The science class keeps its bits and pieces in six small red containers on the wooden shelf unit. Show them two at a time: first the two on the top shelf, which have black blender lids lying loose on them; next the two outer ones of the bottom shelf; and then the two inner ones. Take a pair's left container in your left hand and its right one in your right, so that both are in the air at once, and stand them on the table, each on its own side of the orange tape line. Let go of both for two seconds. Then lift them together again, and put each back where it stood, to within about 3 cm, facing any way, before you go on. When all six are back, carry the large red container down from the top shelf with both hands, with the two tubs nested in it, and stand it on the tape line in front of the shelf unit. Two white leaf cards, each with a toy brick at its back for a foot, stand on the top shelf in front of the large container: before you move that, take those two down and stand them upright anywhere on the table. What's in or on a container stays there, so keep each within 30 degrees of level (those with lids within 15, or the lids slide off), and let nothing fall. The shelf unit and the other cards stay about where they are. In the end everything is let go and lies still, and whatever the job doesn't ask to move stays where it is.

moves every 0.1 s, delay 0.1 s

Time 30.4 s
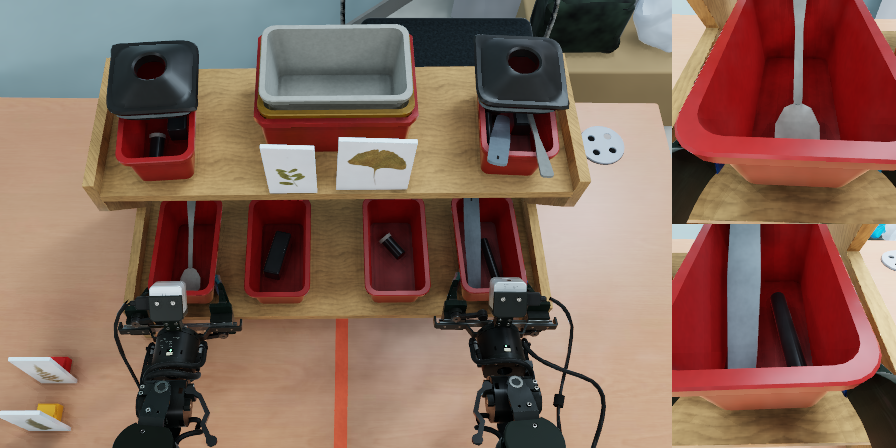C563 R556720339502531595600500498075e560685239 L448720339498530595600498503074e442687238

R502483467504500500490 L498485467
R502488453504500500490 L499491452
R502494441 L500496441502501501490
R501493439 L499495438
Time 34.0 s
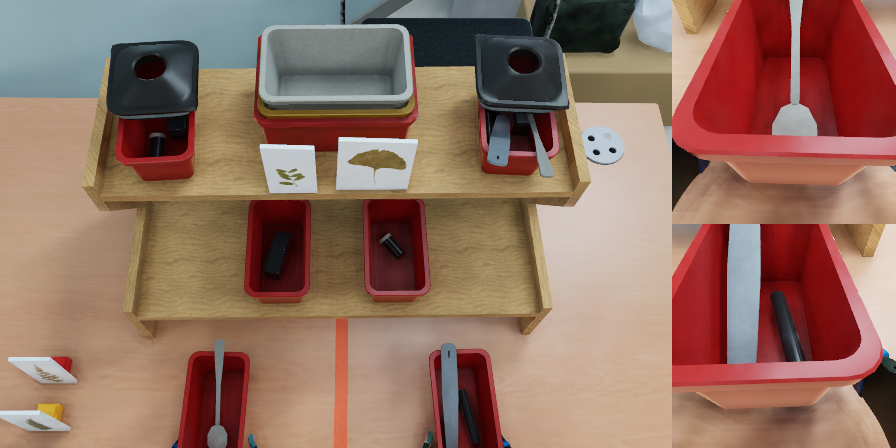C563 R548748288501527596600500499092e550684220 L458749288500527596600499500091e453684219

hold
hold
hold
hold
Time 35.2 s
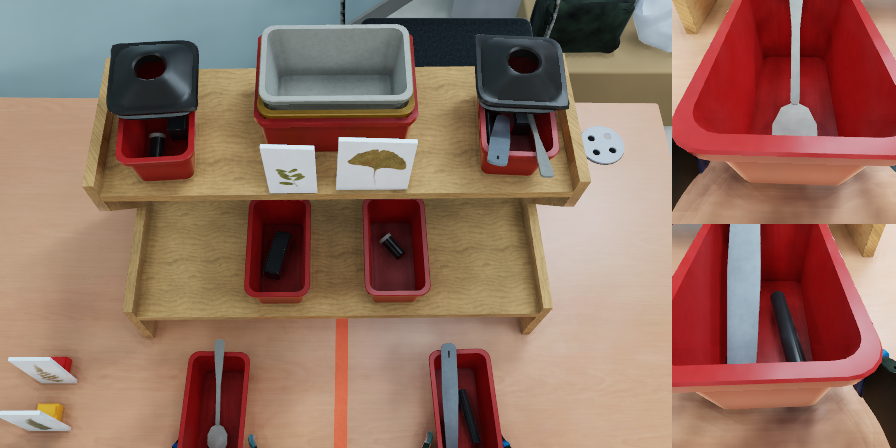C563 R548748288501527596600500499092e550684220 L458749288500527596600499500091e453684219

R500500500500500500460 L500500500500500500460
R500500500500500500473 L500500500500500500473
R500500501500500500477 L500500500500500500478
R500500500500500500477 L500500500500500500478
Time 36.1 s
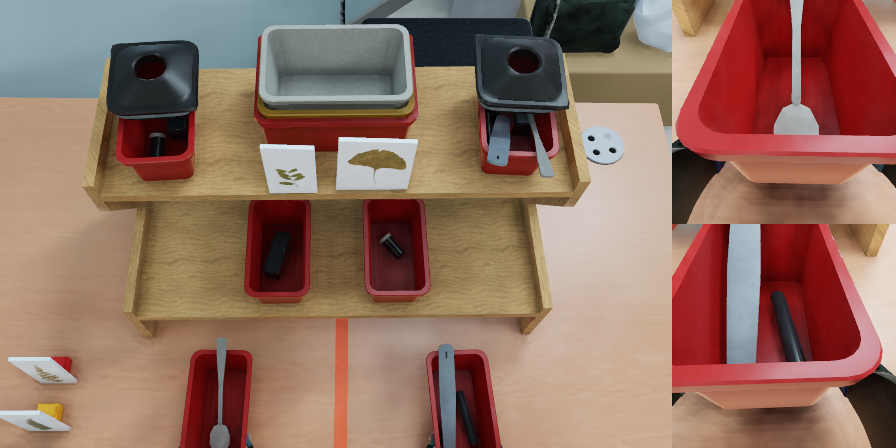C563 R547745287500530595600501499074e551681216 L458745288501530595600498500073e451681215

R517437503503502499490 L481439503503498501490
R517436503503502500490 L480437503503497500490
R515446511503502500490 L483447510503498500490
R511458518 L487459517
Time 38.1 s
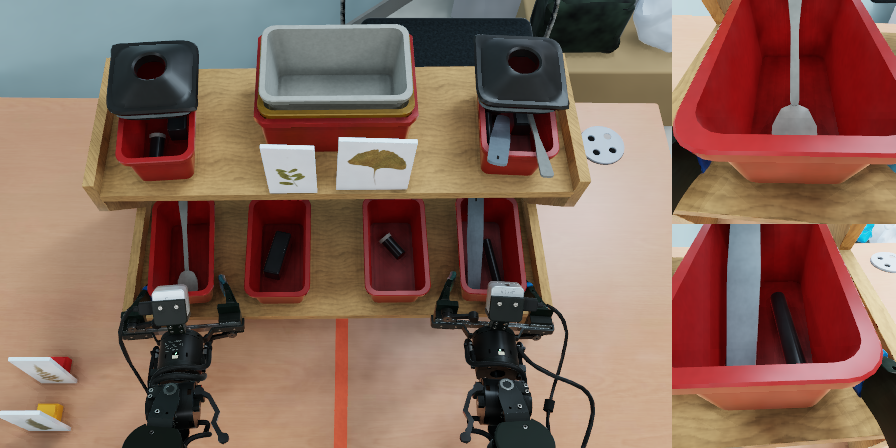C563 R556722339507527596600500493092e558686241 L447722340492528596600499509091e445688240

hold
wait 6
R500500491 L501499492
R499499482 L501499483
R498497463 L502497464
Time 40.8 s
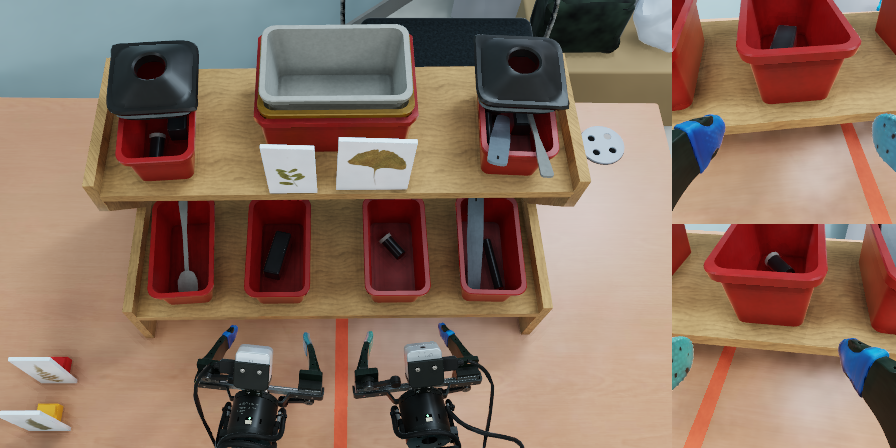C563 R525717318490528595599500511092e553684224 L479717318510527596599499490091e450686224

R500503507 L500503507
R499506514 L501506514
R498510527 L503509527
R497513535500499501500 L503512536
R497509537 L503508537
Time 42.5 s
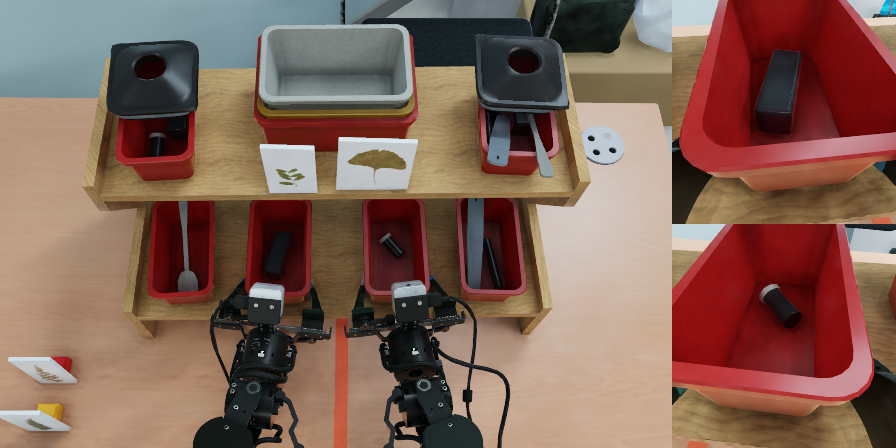C563 R522721339489527596599500512075e547689243 L482722340511527596599498489075e454690243

hold
R500492500 L499491500
R500484500 L499483499
R500481489 L500479490
R500479480503500501490 L503480480
R499485460503499500490 L504488458502502500490
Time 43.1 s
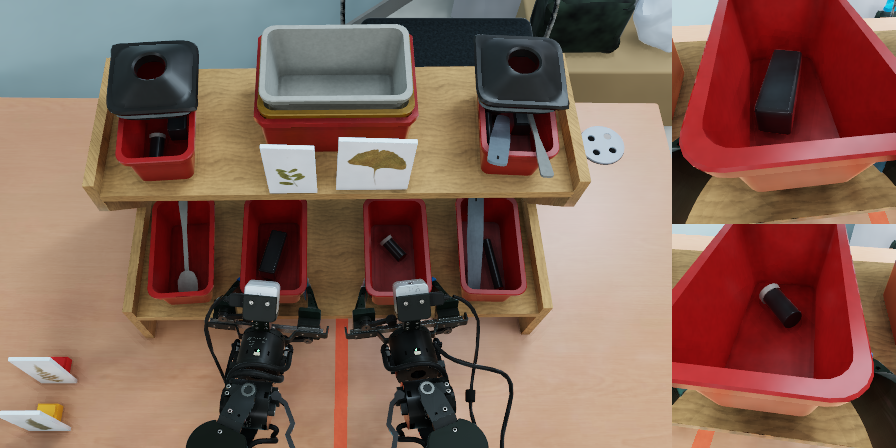C563 R523718335488530595599501512075e550688237 L480717336510530595599498490075e451689237

R499490444503499500490 L503493442502503500490
R498495433 L503498432501503499490
R497495431502498501490 L503496431
R499497437502498501490 L502498437501502500490
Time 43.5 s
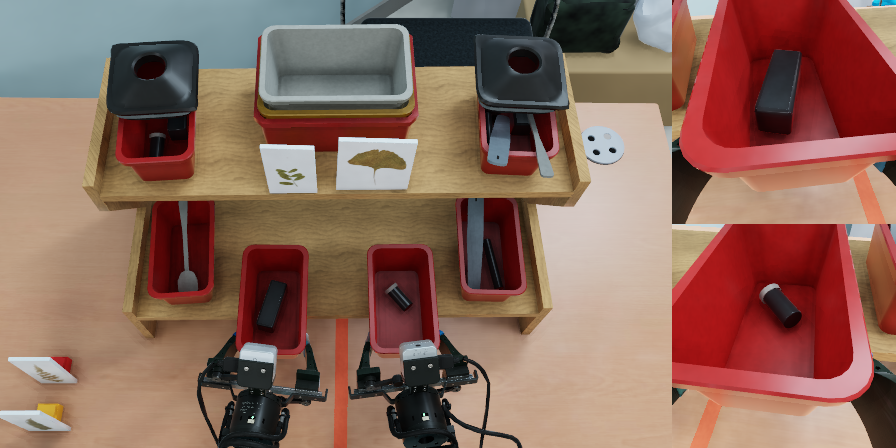C563 R523717314488529595599500513075e554683222 L481717315512529595599499488075e447684223

R501500443 L500501443501503500490
R509514460502498500490 L493515461
R515526475502498500490 L487527475501502499490
R526545485501499498490 L478546485500502500490
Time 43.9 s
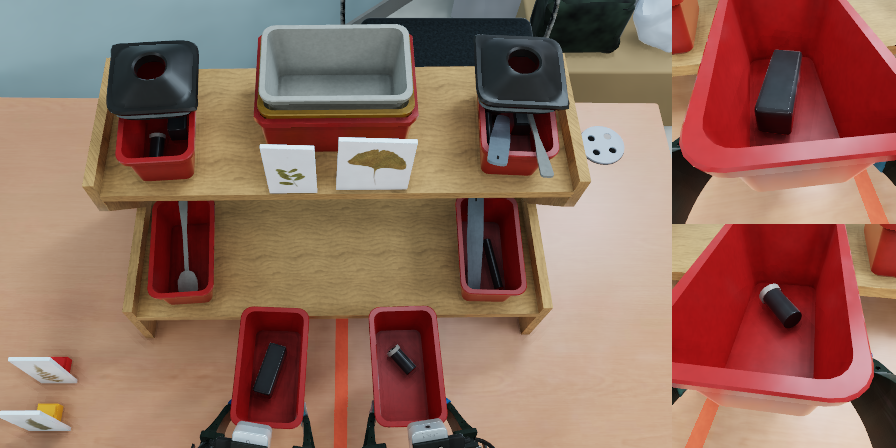C563 R526722293485528595599502516075e557675211 L479723294517528595599497484075e444677212

R531554491501498499490 L471556491500503501490
R527551497 L476554497
R518543500 L484545499
R507529502 L496530501
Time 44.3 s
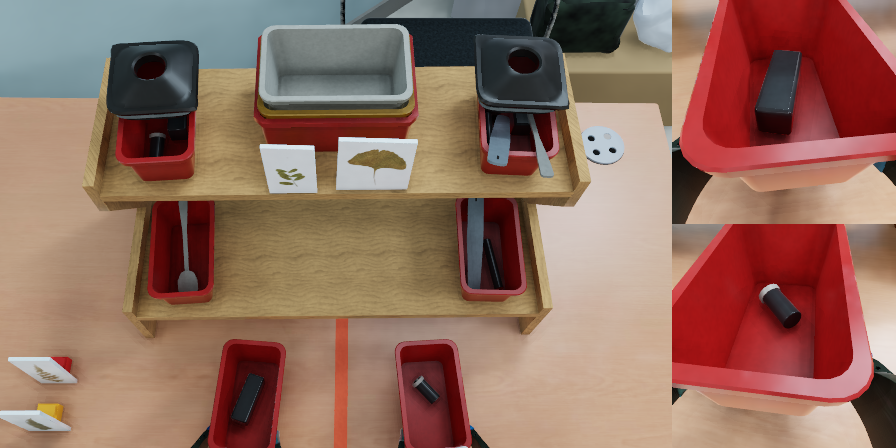C563 R535741289483530594598501518075e556679216 L470742290519529594598499481075e445680217

R502520503 L500521501
R498507502 L503508502
R497502501 L504502502
R498502499 L504500500
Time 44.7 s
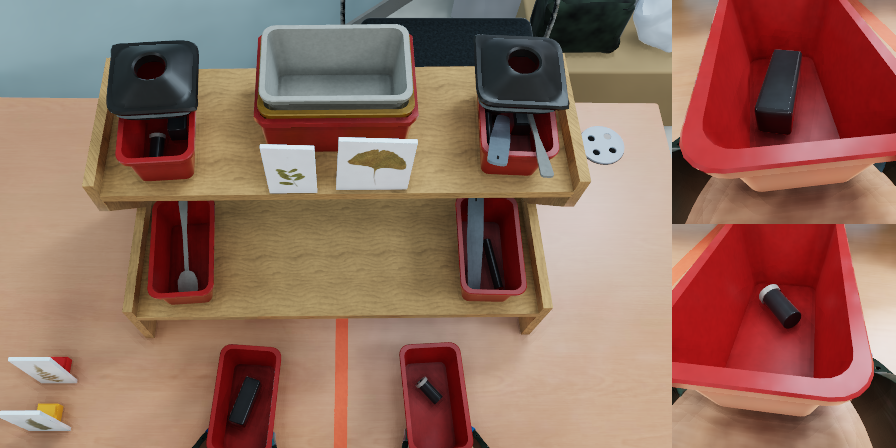C563 R537748290484527595599500517075e552684223 L468748291518528594598499481075e449685222

R498502499 L504500500
R498502499 L504500500
R498501499 L504500500
R498501499 L503500500
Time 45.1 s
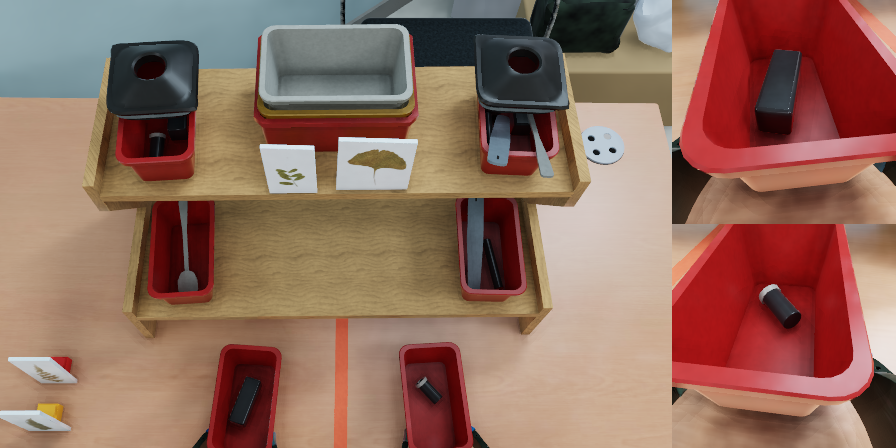C563 R537748290484526595599500517075e552684223 L468748291518527594598499482075e449685222

R498501499
R498501499
R498501499
hold
R499501500500499500518 L500500500500501500519
R499501500500499500518 L500500500501501500519
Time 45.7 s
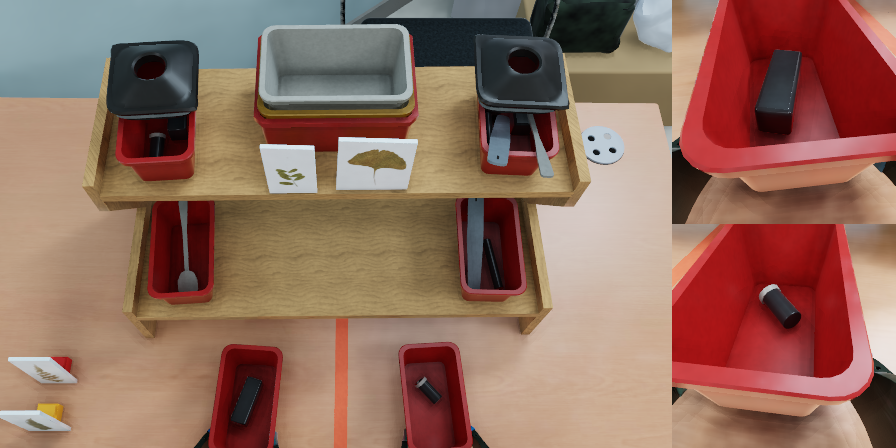C563 R537748290483527595598500517077e552684223 L469749291518527594598498482076e449685223

R500499500501500500513 L500500500501500500514
R503495503503501499500
R503496502
R502497501
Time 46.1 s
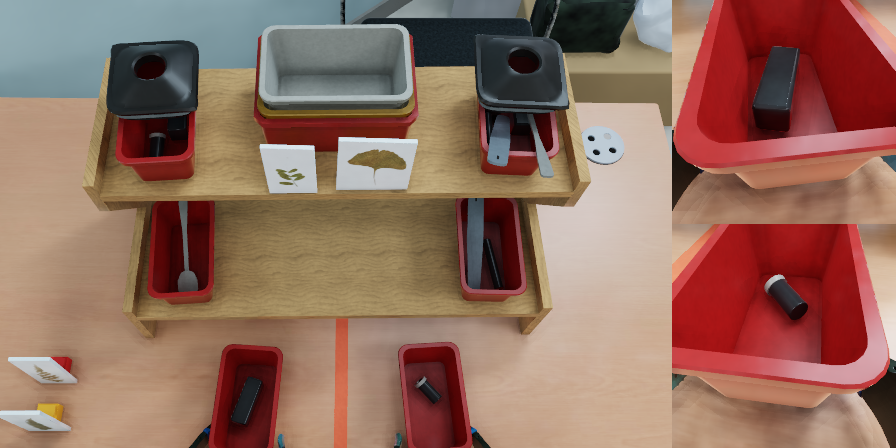C563 R536749290482528594598500518092e552684223 L469749291519528594598498481091e449685223

R501498501
R501499501
hold
hold
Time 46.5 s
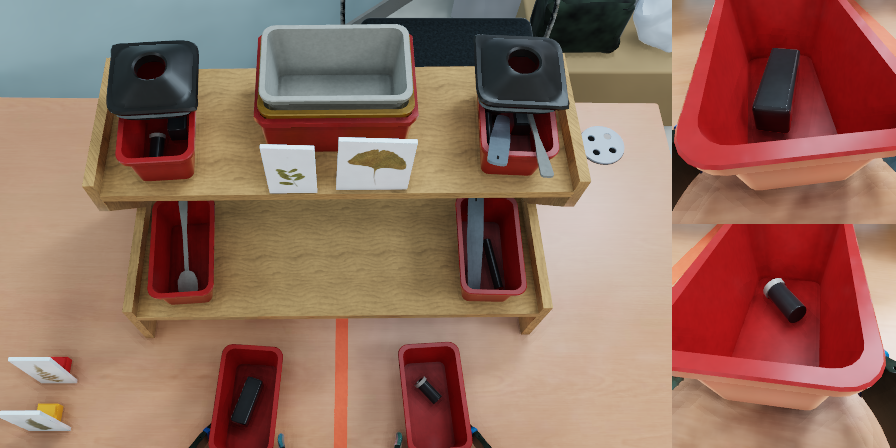C563 R536748290483528595598500518092e552684223 L469749291519527594598498481091e449685223

hold
hold
hold
hold
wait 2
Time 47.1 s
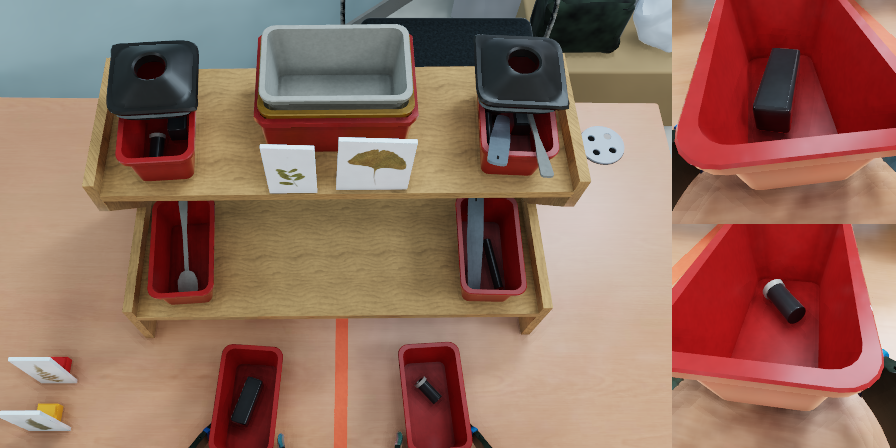C563 R536748290483528595598500518092e552684223 L469749291519527594598498481091e449685223

hold
hold
hold
hold
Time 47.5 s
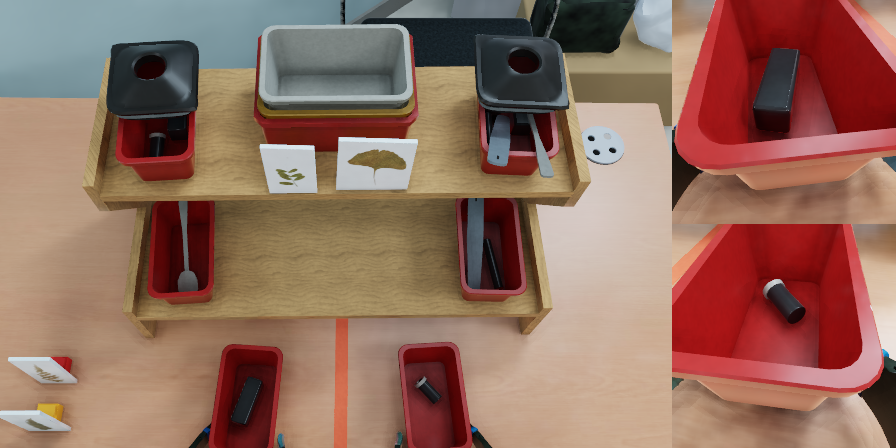C563 R536748290483527595598500518092e552684223 L469749291519527594598498481091e449685223

hold
hold
hold
hold
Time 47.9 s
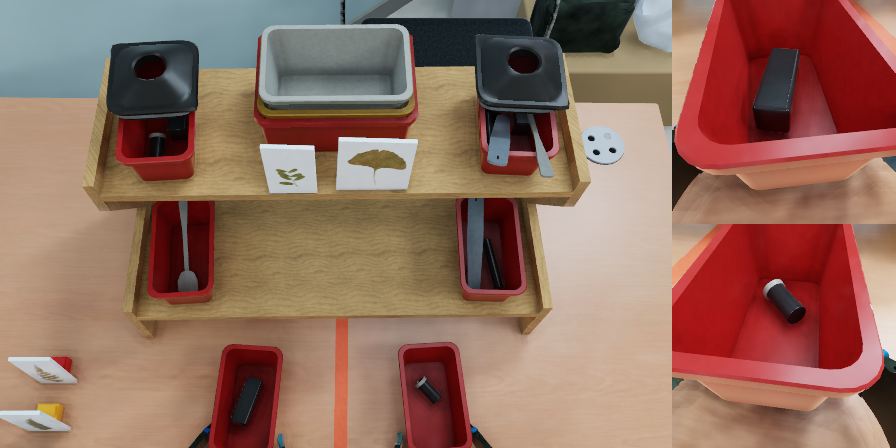C563 R536748290483527595598500518092e552684223 L469749291519527594598498481091e449685223

R500500500500500500460 L500500500500500500460
R500500500500500500460 L500500500500500500460
R500500500500500500473 L500500500500500500473
R500500500500500500476 L500500500500500500476
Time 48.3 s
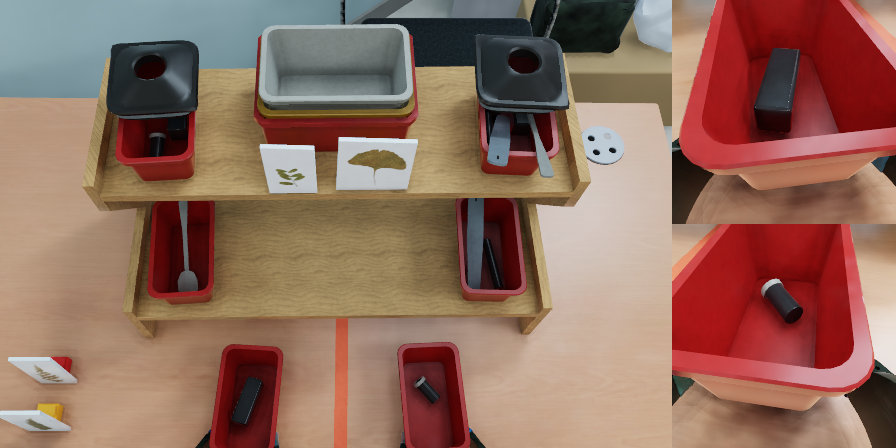C563 R536748290483527595598499518075e552684223 L469749291519527594598499481074e449685223

R500500500500500500476 L500500500500500500476
R500500500500500500476 L500500500499500500476
R500491500 L500491500
R500482500 L500481499
R492462502 L506462500
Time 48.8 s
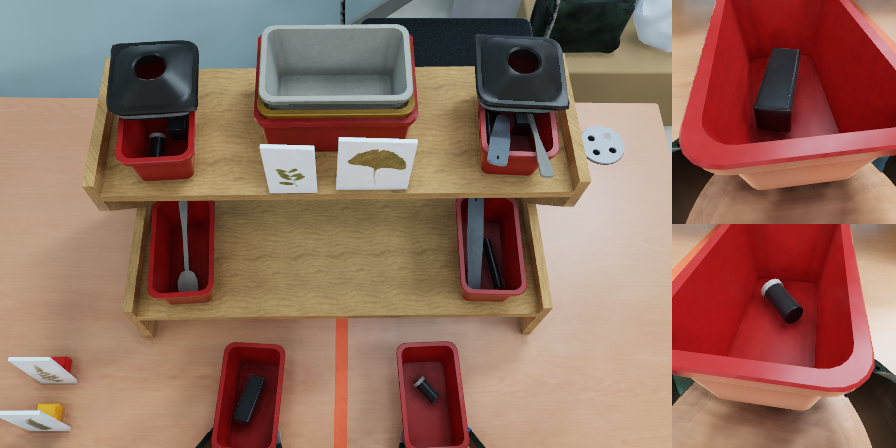C563 R536747290483528594598500518075e553683221 L470747291519529594598498481074e448684221

R484447505501501501490 L513447504502499500490
R473436508503502502490 L523436508503498499490
R469435508503502502490 L527436508502498499490
R474449517502501502490 L523448516503498498490
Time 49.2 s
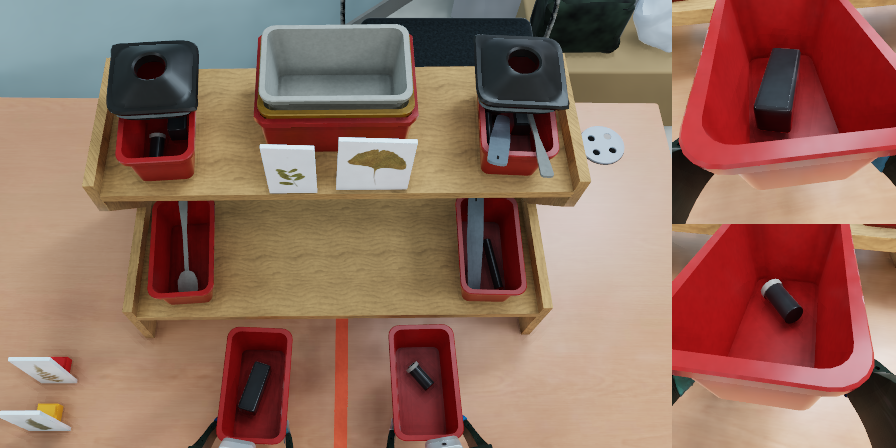C563 R530728292486530595599498515075e557676212 L475729293516530594599500484074e444677213

R481462525 L516461525503498498490
R491478544502501501490 L508478544
R496486560504501501490 L505485560503499499490
R498492569503501501490 L501491569503498500490e518529542
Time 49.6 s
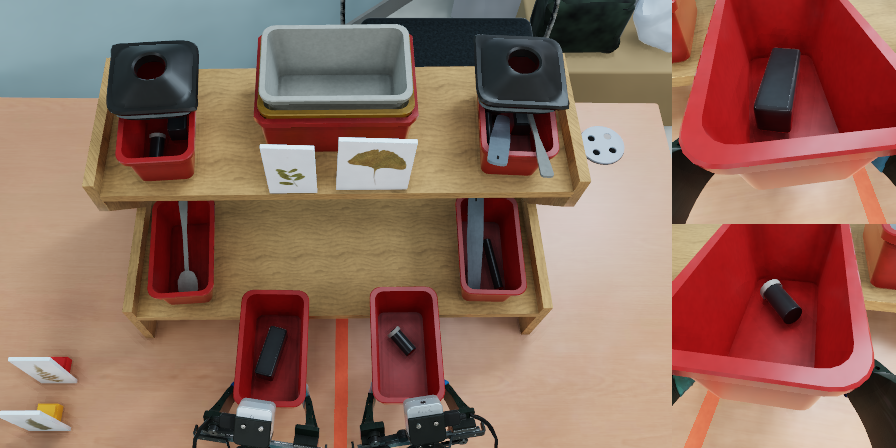C563 R523716307487529595599500514075e555679217 L482717308514530594599498485074e446681218

R500495570 L498494570502497500490e520525548
R501496567502501500490 L498496566502498500490
R501496563e485514551 L498496562502498500490
R501504542 L499504541
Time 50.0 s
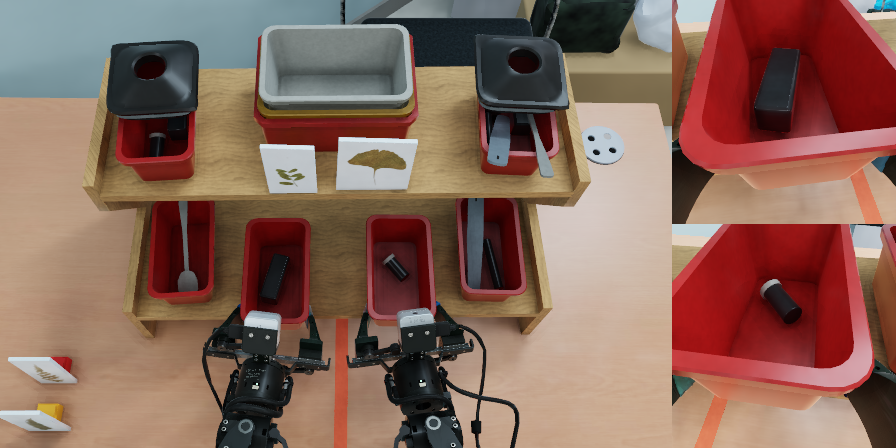C563 R523716333488528595599500513075e551687234 L481717334512529595599498488074e452689234

R501511523501501500490 L499510523
R500517508 L499516508
R499518502 L498517503
R499509501501500500518 L499507502501500500519
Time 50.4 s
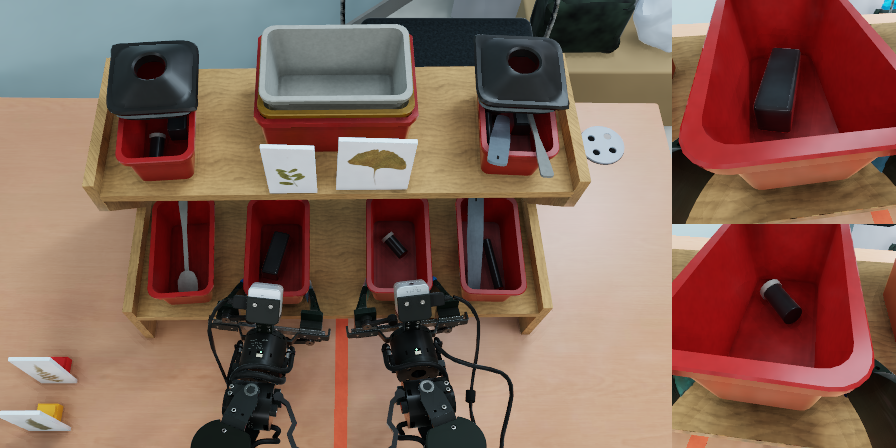C563 R523722339489528595599500512075e547689242 L481722339511528595599499489074e455690242

R499502502501500500518 L500502502500500500519
R500500501500500500514e504499503 L499501501500499500514
Re505499502 L499501500
Le496499502
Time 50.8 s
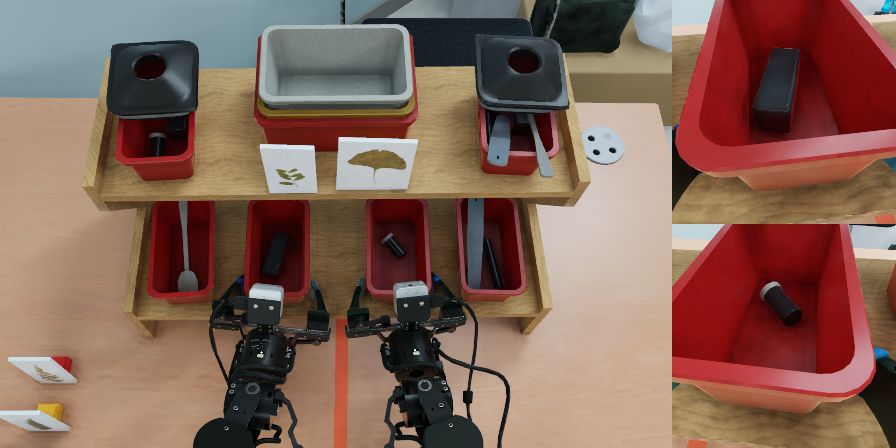C563 R523722339489528596599500511092e547689243 L481723340511527596599499489091e455690243

Le495499502
hold
hold
hold
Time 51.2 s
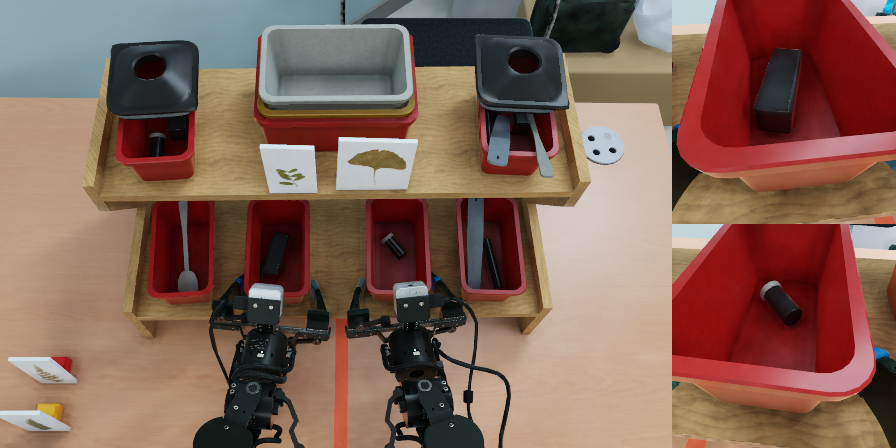C563 R523722339489527596599500511092e548689243 L481723340510527596599498490091e455690243

hold
hold
hold
hold
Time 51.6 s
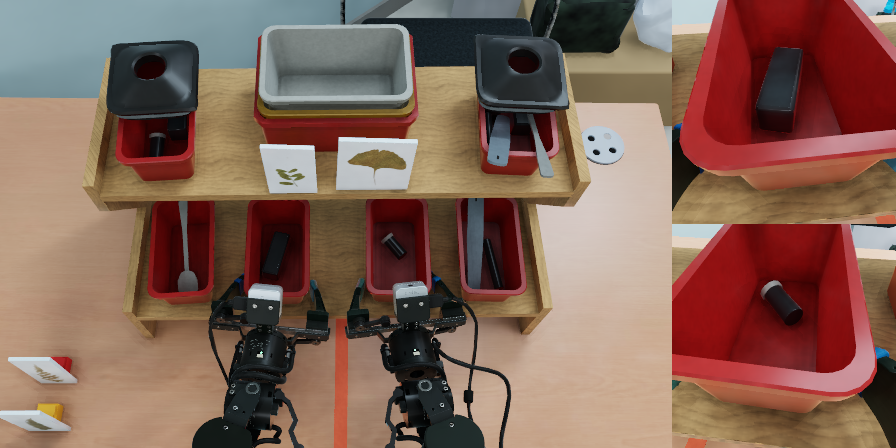C563 R523722339489527595599500512092e548689243 L481723340510527596599499490091e454690243

R501499492 L499499491
R502499483 L498498482
R503494465 L497494465
R504488452 L496488453
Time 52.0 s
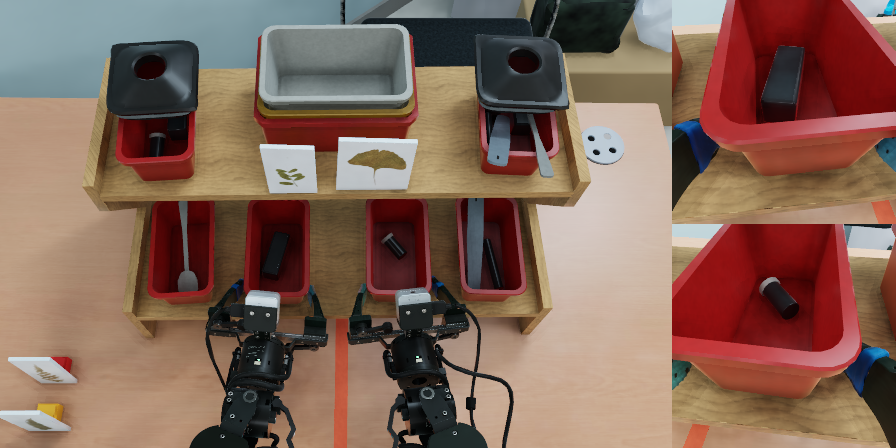C563 R524721335489527596599500511092e550688239 L480721336510526596600499490091e452690239

R503477459498498499500 L498476460498502500500
R502468472497497499500 L499467472497504501500
R501449494497493496493 L501448494498507504493
R500440507495490494493 L503440507495510507493
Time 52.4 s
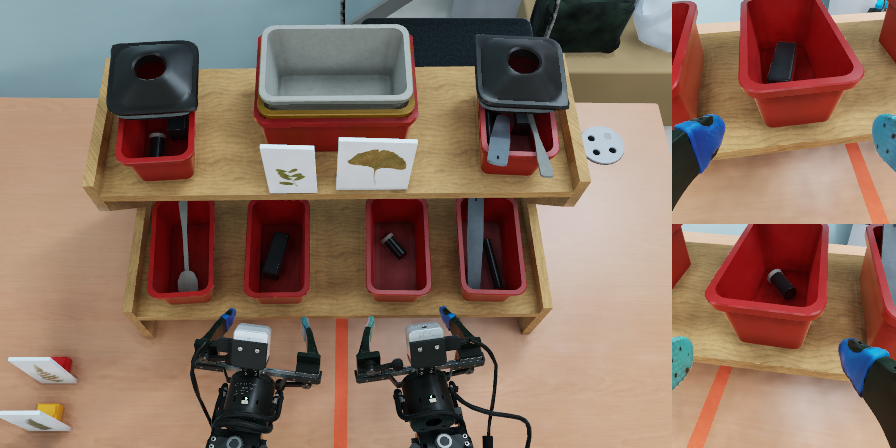C563 R525712321487532594599498515090e557684228 L479712322513531594599500486090e445686229

R501434516498489493490 L504435515497511507490
R499437517499489493493 L503437516499511506493
R500445515498491494492 L501445515499510506492
R501449514499492494495 L500448514499509506494
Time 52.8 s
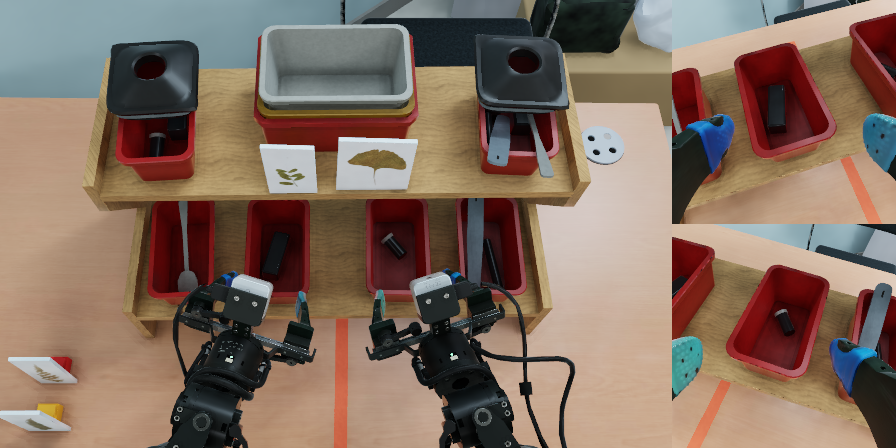C563 R525690326476542588595491530079e566682237 L481691327524542588595508470079e437684239

R501452513499492494493 L500452513499508506493
R502453513499492494495 L500453513500508505495
R502453514500492494492 L500454513499508505493
R502453515499491494494 L499454515499509506494
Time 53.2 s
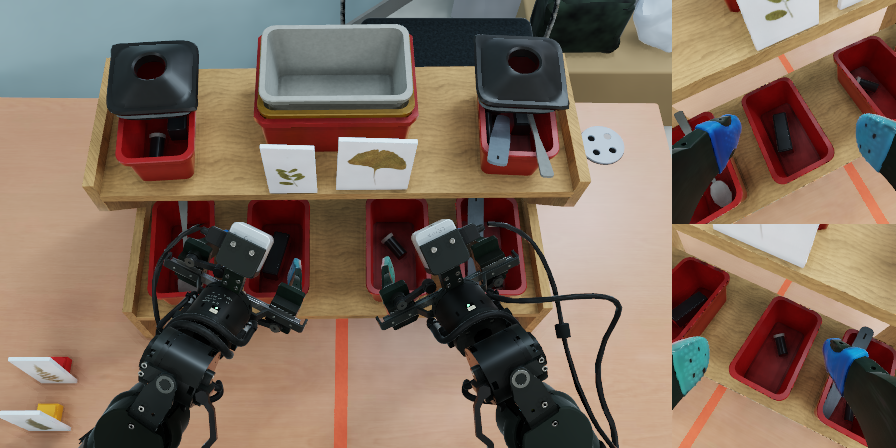C563 R524670331467549581588485544069e570677257 L482671331533549581589513455069e435680260

R501452519497488495491 L500452519499512504491
R502449524496487496494 L499451522498514502493
R499455531492484501491e502454548 L499459528497517495491e491463534
R493463535488481505494e498450543 L500469532494520489494e490465524
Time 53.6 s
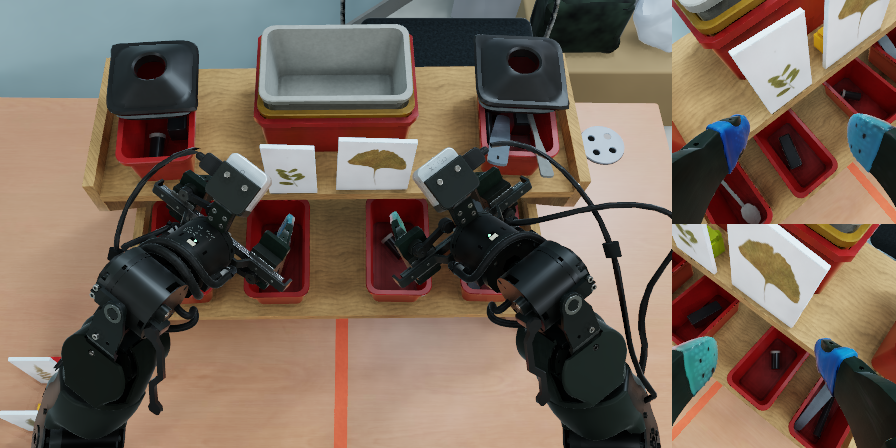C563 R523655337455556569577486562059e570668274 L484655337548552571577513438059e435671276

R497478531488485503494 L495485528493515491495
R498486524490489502500 L497491522494511492500
R497496512493494501500 L500497511496506495500
R500500505e502492502 L501499504e497494501
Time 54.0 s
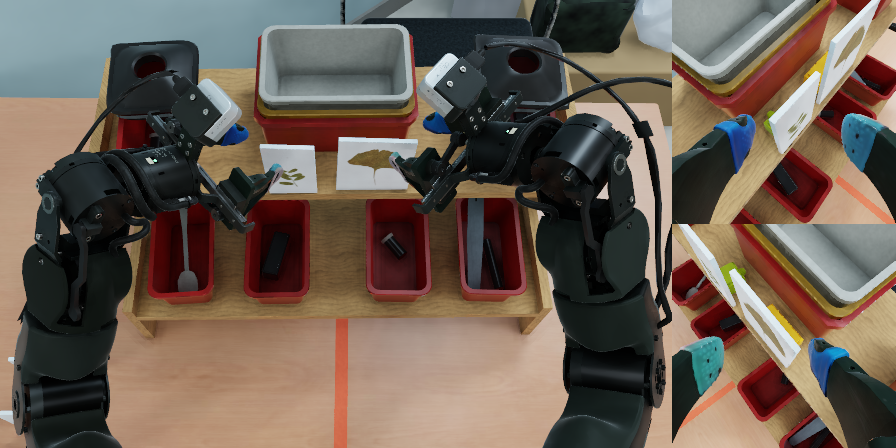C563 R521646347440562550563499577053e567653286 L483648347567550555564499423053e433661283

Re505496498 L503501499e495496499
R502502501
hold
hold
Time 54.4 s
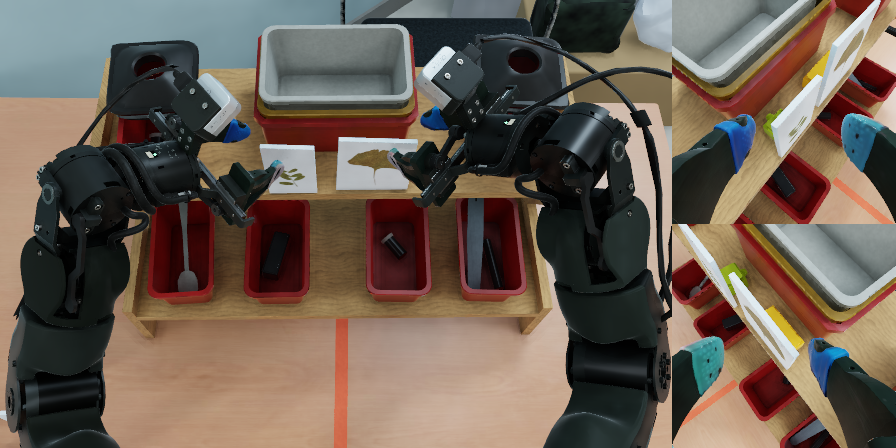C563 R520646347439563548562500578052e568651287 L484648347568550554563498422053e433660283

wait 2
R498506501500499499500 L503505502499502501500
R496511503499497498500 L506511504499503502500
R492519505498495497500 L509518506498504503500
R489525506497494497500e500496501 L512522507497506503500e502497503
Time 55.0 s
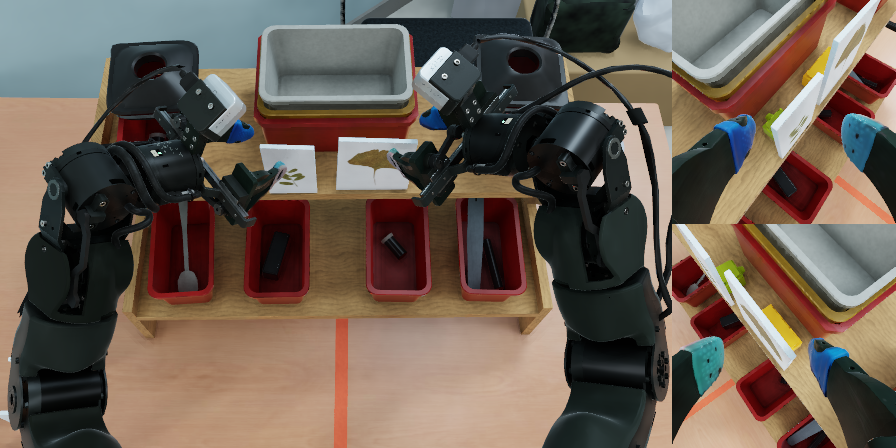C563 R519649349439565546560499580052e567651287 L485652348569552551560499420053e433660284

R490523505497494497500e502494501 L511521506497505503500e500495503
R495519504497496496500 L507516505498503503500
R498508502499498499474 L503508503499502502473
R498503499500499500474 L502502501499501500473
